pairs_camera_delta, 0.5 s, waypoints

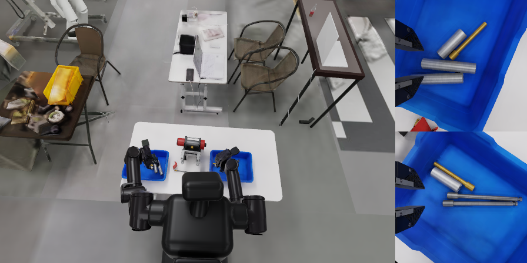R 161 266 1578, -1 48 88, 53 74 -40, 27. L -318 254 1576, 0 48 87, 95 -26 14, 39. Camera 1605, 2 -49 -87

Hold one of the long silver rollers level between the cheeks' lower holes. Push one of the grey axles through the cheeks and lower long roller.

R: position x=+20 y=+23 z=+38 grip=+5 | L: position x=+29 y=+1 z=+48 rotation rx=-0.9 ry=+2.6 rz=-4.3 grip=-10
